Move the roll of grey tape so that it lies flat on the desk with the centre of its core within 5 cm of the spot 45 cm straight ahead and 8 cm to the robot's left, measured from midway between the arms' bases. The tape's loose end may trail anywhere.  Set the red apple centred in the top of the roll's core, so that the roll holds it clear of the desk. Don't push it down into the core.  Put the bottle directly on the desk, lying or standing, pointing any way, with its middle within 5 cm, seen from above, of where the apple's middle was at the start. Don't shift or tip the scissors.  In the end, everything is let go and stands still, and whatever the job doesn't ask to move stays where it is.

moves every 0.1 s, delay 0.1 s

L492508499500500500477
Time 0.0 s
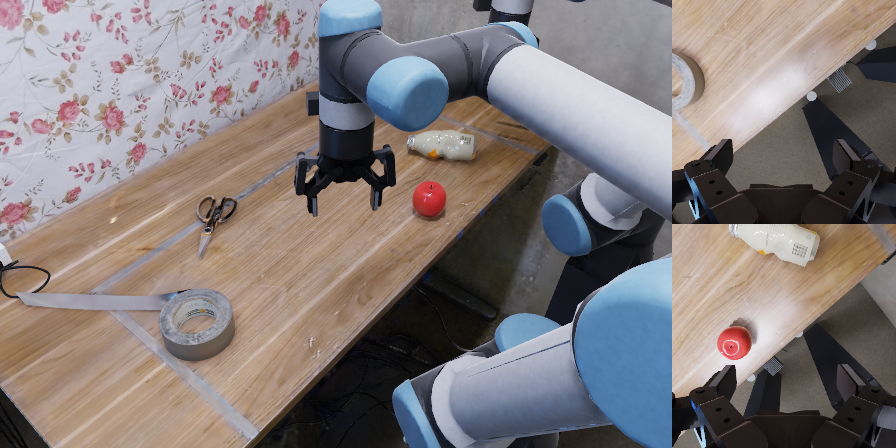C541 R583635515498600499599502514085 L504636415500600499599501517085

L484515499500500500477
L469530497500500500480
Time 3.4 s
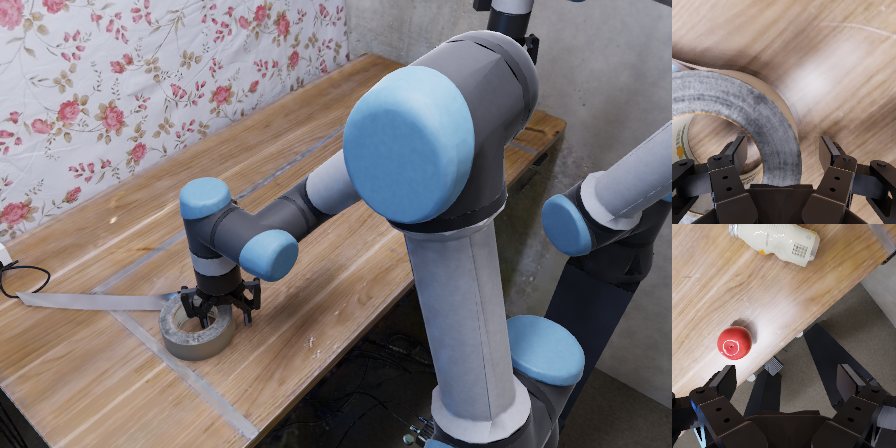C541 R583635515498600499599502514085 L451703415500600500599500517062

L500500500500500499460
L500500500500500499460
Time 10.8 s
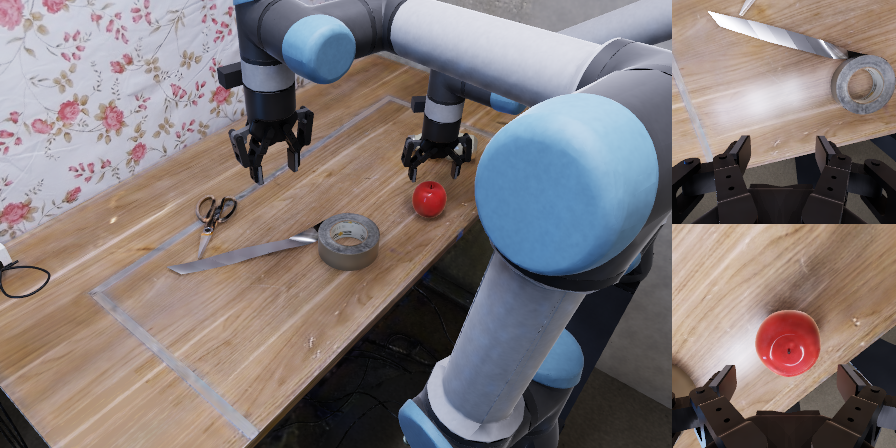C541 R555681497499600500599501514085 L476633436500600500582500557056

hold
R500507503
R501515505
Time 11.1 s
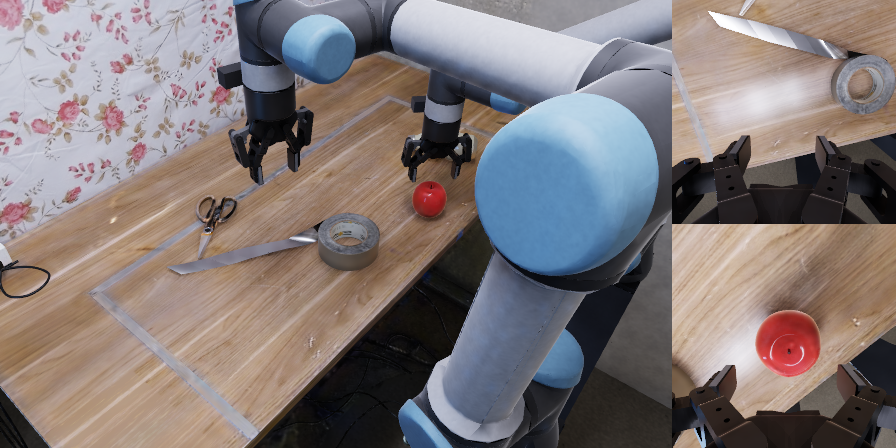C541 R555681497499600500599501514085 L476633436500600500582500557056

R501525506
R501530506
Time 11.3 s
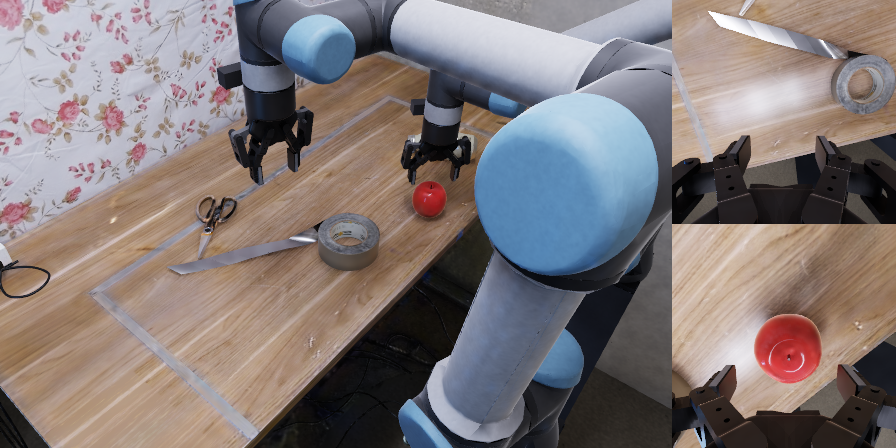C541 R555685499499600500599501514085 L476634437500600500582500557056

R501530504
R501527502
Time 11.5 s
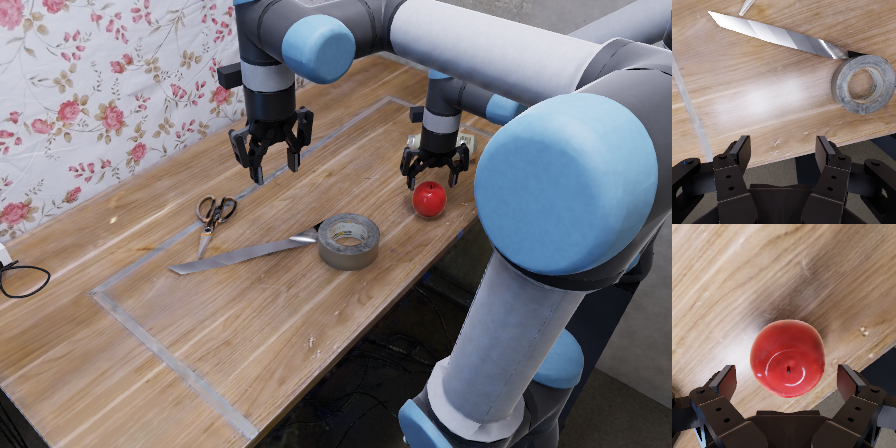C541 R555691500499600500599501514085 L476634437500600500582500557056

R501522500
R501520500
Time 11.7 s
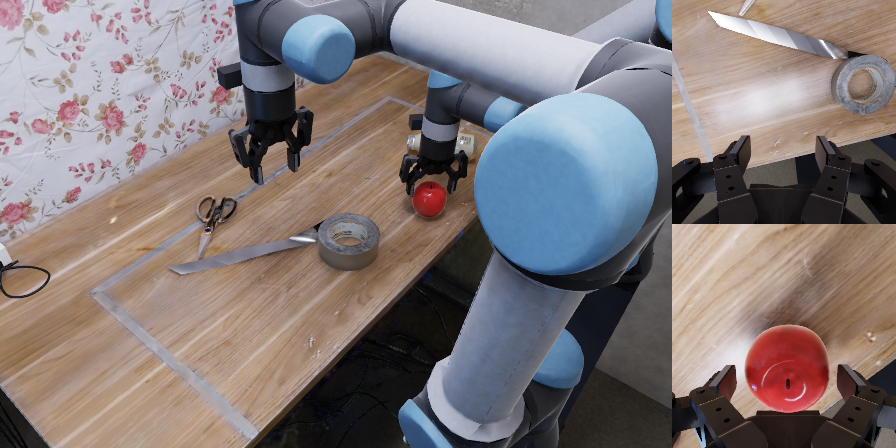C541 R555695500499600500599501514085 L476634437500600500582500557056

R501512500
R501505500
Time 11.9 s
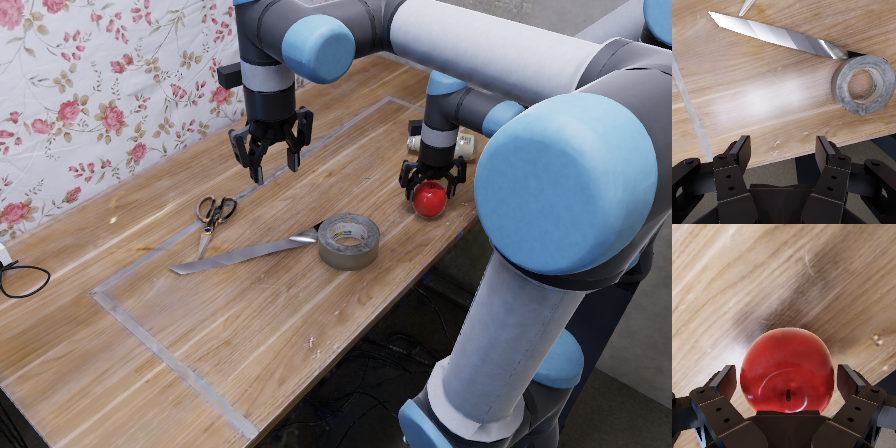C541 R555698500499600500599501514085 L476634437500600500582500557056

hold
hold
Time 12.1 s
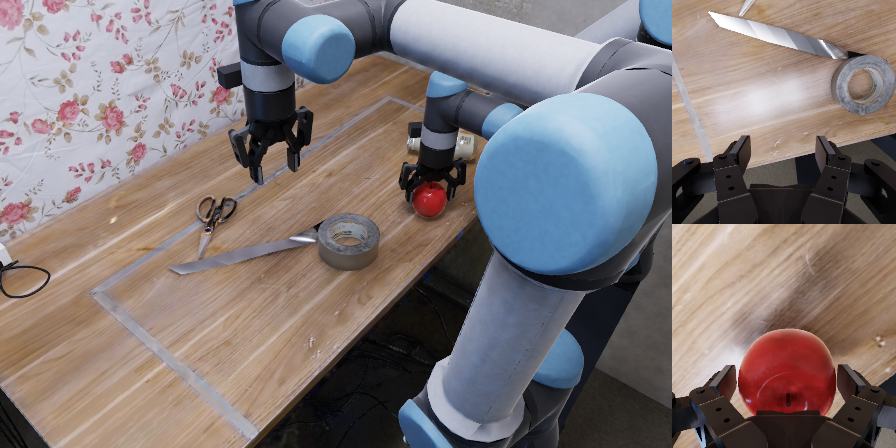C541 R555698500499600500599501514085 L476634437500600500582500557056

R501500500500500499460
R501499500500500499460
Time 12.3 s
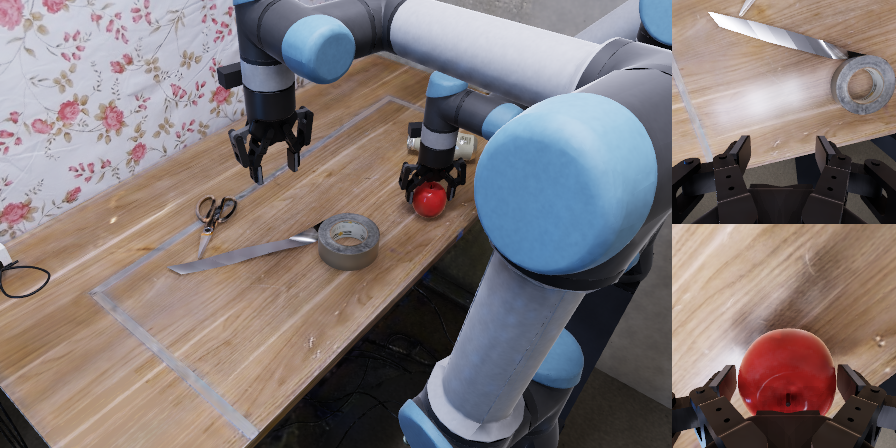C541 R555698500500600500599500514084 L476634437500600500582500557056

R500499500500500500460
R500498500500500500460
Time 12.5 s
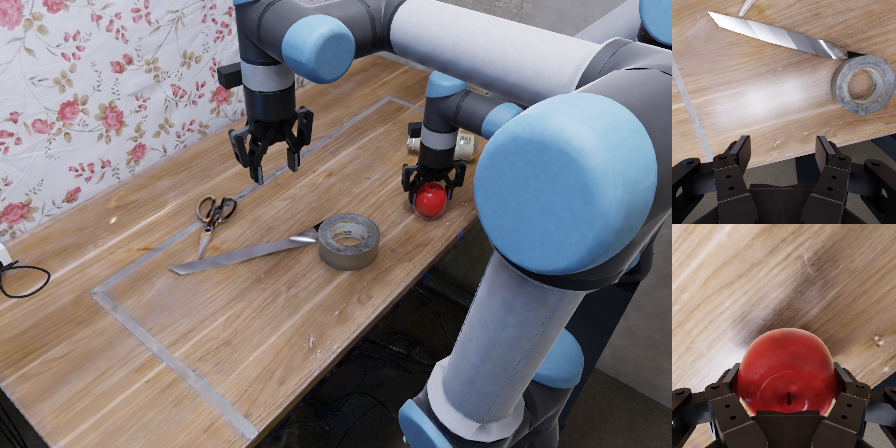C541 R555698500500600500599500514068 L476634437500600500582500557056

R500499500500500500460
R500499500500500500460
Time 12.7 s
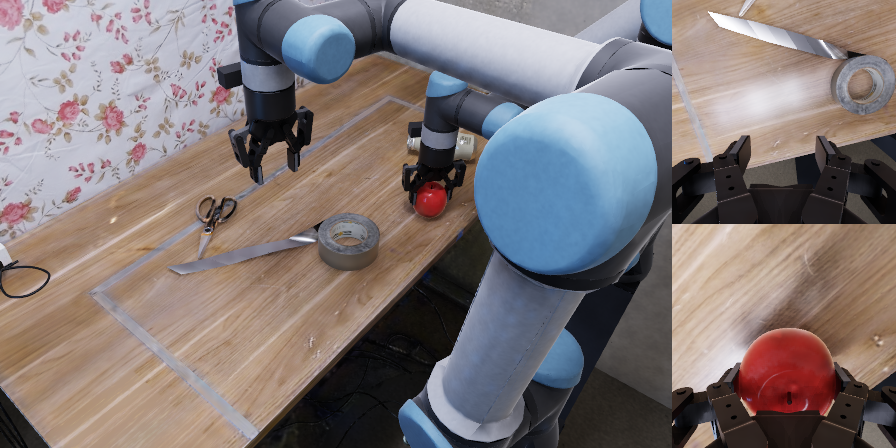C541 R555698500500600500599500514067 L476634437500600500582500557056

R500500500500500500460
hold
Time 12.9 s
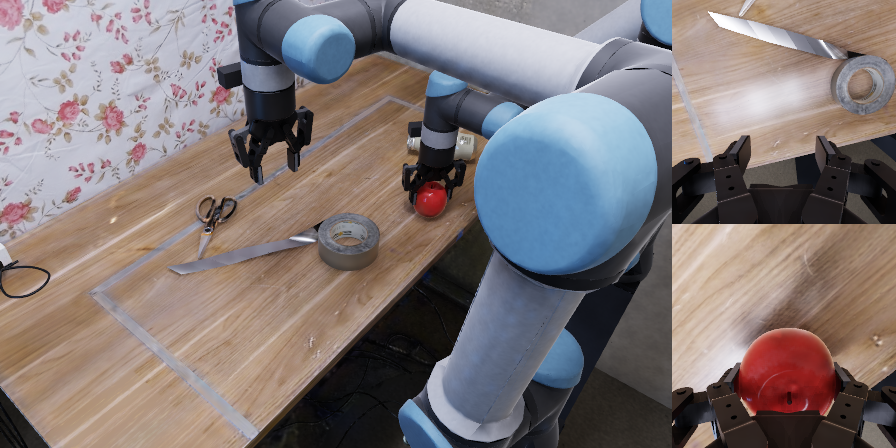C541 R555698500500600500599500514067 L476634437500600500582500557056

R500489500
R500478500
R494462496
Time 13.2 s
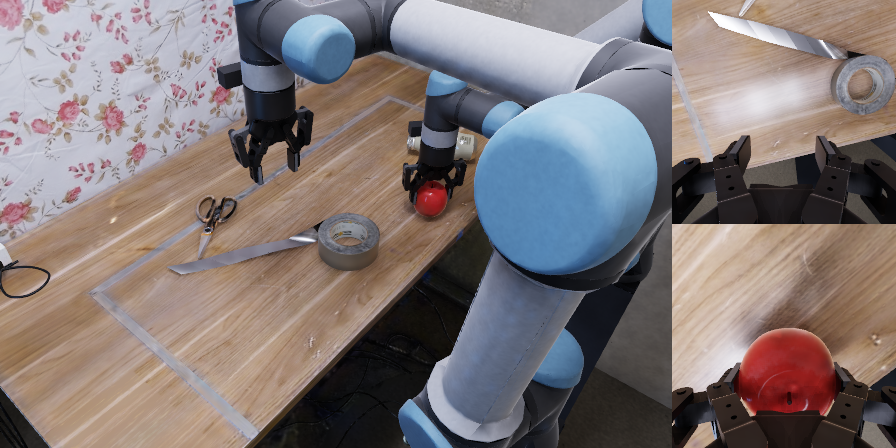C541 R555695499500600500599500514067 L476634437500600500582500557056

R489456493
R473460483
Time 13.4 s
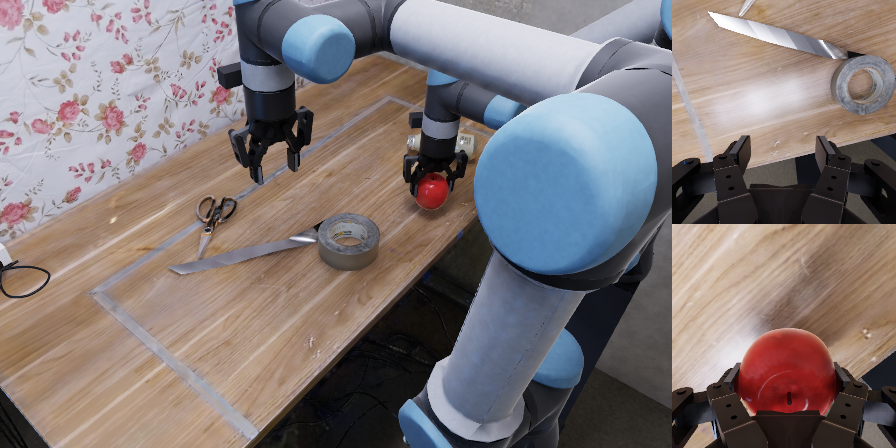C541 R554687498500600500599500514067 L476634437500600500582500557056

R462470475
R446486465
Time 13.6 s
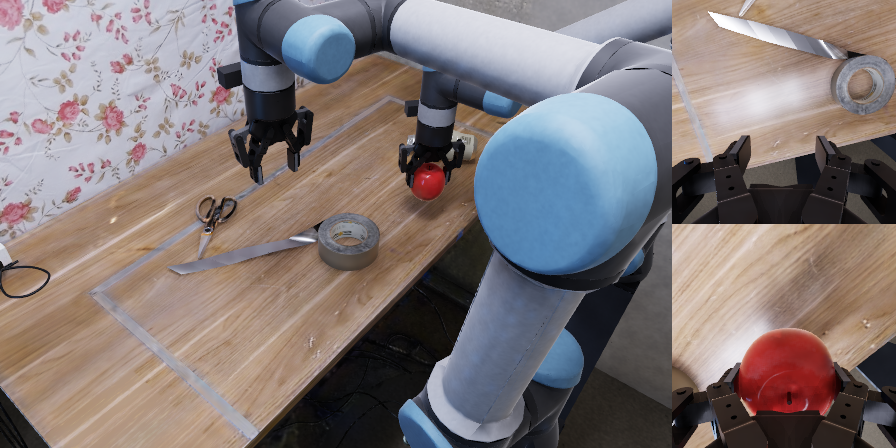C541 R548681494500600500599500514067 L476634437500600500582500557056

R441495461
R437502458
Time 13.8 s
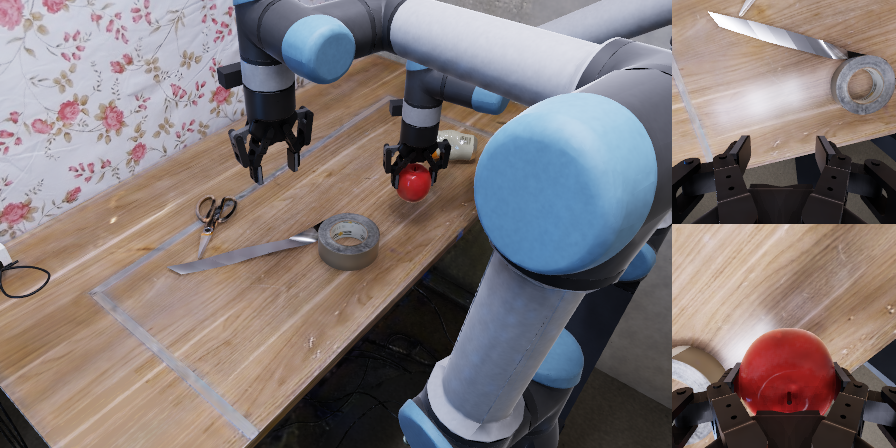C541 R537680488500600500599500514067 L476634437500600500582500557056

R437502457
R441502460
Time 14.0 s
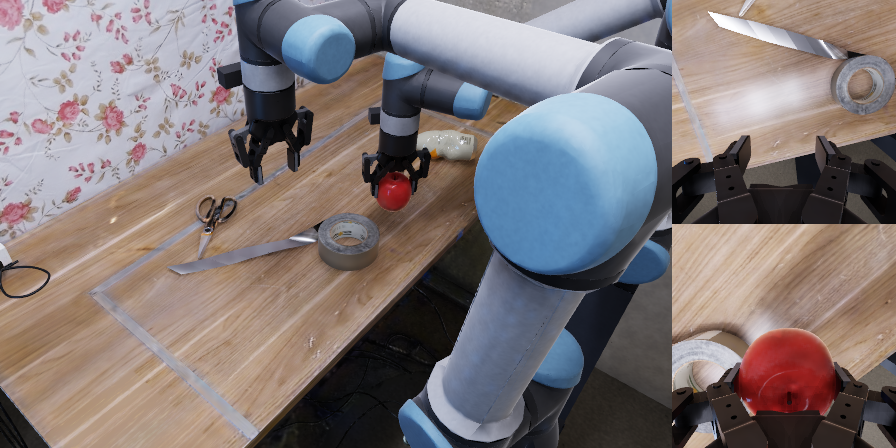C541 R526680480500600500599500514067 L476634437500600500582500557056

R446503464
R461502473
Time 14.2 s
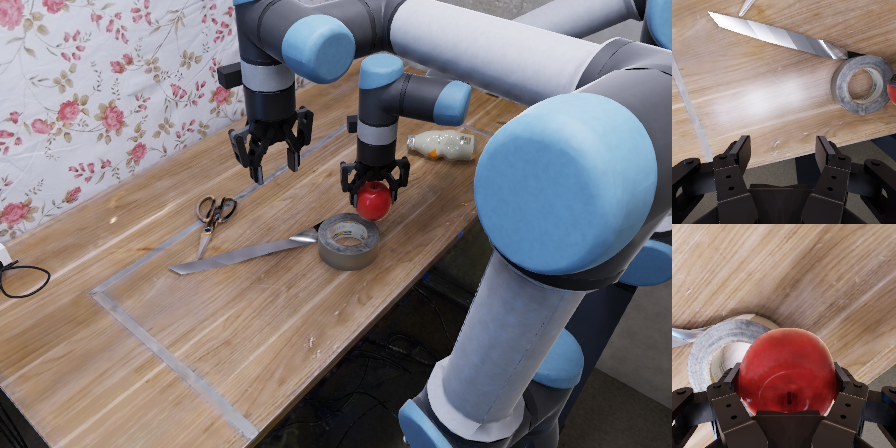C541 R516681474500600500599500514067 L476634437500600500582500557056

R471502480
R486501490
